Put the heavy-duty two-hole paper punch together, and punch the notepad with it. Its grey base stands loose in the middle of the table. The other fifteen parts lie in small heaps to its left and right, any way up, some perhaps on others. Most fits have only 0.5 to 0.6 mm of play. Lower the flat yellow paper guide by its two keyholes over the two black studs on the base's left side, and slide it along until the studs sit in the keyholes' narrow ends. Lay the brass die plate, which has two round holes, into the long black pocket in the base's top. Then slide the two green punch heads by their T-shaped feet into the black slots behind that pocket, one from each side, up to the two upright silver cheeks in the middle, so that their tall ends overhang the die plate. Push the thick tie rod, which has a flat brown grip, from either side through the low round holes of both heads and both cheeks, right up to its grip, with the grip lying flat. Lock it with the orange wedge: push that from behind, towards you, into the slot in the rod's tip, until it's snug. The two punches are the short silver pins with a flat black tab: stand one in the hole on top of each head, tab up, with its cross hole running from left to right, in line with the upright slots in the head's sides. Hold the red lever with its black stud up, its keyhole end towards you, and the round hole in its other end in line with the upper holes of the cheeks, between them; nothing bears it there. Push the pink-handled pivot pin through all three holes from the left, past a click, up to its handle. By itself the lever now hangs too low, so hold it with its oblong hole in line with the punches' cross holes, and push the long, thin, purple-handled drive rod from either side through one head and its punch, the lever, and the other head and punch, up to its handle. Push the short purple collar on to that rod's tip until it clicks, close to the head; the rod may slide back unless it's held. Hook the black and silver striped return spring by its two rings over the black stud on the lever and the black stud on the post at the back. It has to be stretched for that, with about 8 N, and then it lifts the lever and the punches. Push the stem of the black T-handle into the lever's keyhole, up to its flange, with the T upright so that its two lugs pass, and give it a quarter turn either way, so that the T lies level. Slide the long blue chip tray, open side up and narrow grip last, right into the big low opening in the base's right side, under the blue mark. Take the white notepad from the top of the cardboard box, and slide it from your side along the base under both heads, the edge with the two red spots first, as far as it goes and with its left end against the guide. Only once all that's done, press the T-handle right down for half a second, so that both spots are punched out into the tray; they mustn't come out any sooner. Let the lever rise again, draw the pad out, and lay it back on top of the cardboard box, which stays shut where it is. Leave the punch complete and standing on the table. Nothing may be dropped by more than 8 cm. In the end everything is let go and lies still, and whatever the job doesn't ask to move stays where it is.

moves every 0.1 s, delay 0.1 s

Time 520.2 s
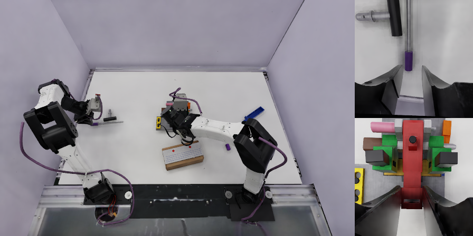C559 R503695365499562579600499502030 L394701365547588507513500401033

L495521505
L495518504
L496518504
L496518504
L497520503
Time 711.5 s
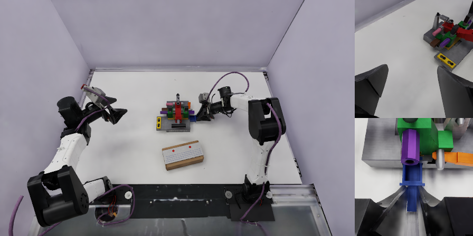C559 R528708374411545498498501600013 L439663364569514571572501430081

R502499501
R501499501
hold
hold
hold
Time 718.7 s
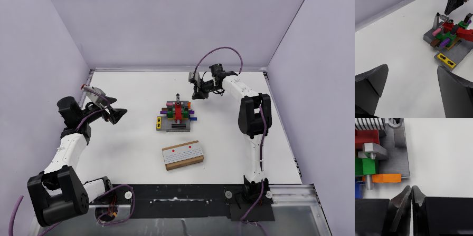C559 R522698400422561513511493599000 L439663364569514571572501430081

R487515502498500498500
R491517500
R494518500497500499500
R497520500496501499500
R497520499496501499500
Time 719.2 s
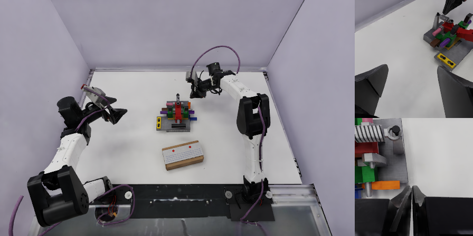C559 R519696401423562515511491599000 L439663364569514571572501430081

R497520499496501499500
R496520499496500499500
R497520498495500499500
R497517498496500499500
R498508499
R499497501
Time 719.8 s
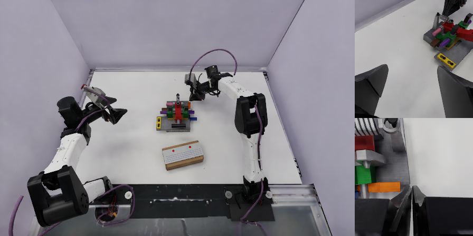C559 R519703400424564512512495599000 L439663364569514571572501430081

R500493502
R500493502
R500493502
R500494501
R500494501
R500495501
R500495501
R500495501
R500496500
R500496500
R500496500
R500496500
R500496500
R500496500
R500497500
R499497495
R499497491
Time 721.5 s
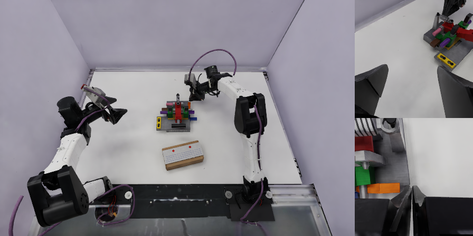C559 R519702401424564512512495599000 L439663364569514571572501430081

R499499488
R498503486
R497508487497499500500
R498512487495499499500
R498514486493499499500
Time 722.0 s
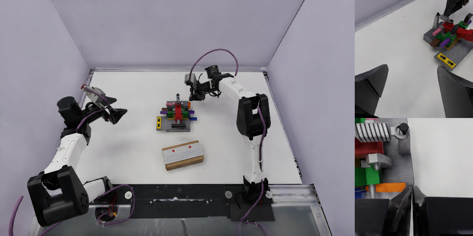C559 R518699399423563514511492599000 L439663364569514571572501430081

R499515483491499499500
R499516480490499499500
R499517478488499499500
R498517477488499499500
R498517476487499500500
R498517475487499500500
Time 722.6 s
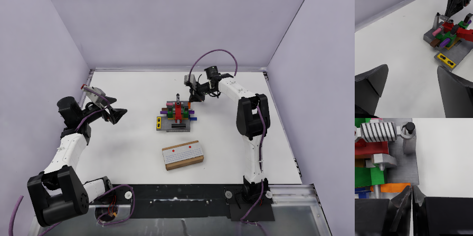C559 R518700396424564511511496599000 L439663364569514571572501430081

R498518474486499500500
R497517474486498500500
R497517473486498500500
R497517473486498500500
R497518472486498500500
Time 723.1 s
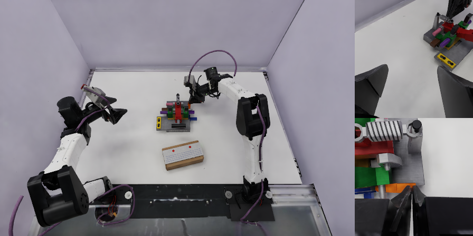C559 R518701395424564509511499599000 L439663364569514571572501430081

R497518470485498500500
R497519471485498500500
R498519472485499499500
R498519474486499499500
R499519475487499499500
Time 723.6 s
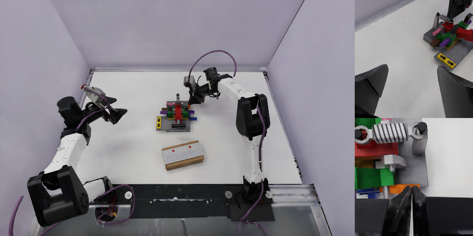C559 R517701393423563507510501599000 L439663364569514571572501430081

R499519475487499499500
R499519475487499499500
R499519477488499499500
R500519481489499498500
R501519484490499497500
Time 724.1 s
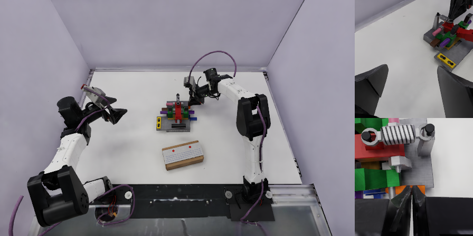C559 R516700391422562505510505599000 L439663364569514571572501430081

R502519486491500497500
R503519488492500496500
R503519489493500496500
R503519489493500496500
R503519490493500496500
R504518490493500496500
R504505498498501500500
R504492506503501503500
R507488506502501503500
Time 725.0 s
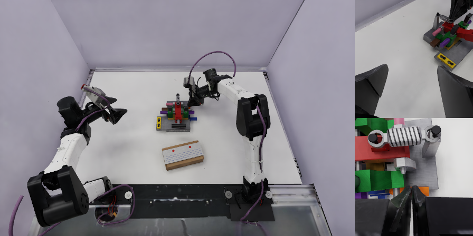C559 R516700389421561503509507599000 L439663364569514571572501430081

R511485508
R511477509502501501500
R509469509
R507470512505501500500
R505474517508501501500
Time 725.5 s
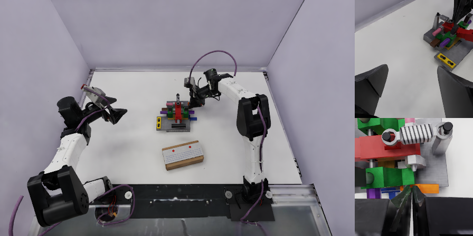C559 R517698386421562498509515599000 L439663364569514571572501430081

R505480518509501502500
R505481520510501502500
R504481522512501502500
R504481523512501502500
R504482521511501502500
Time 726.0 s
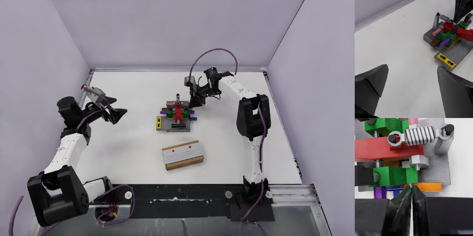C559 R517697385422562497509517598000 L439663364569514571572501430081

R503486518510501502500
R501491511508500501500
R499494505505499501500
R498496501
R499498499
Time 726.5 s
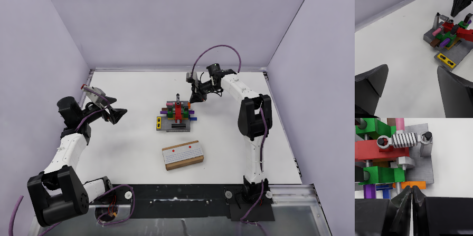C559 R518693391420561503510508599000 L439663364569514571572501430081

hold
R499501498
R499502498
R500501498
R500502498
R500501499
R500501498
R500501499
R501501499
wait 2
R500501498
R500501498
R500503492487511491523
R500505486475521482523
R502497488471531476520
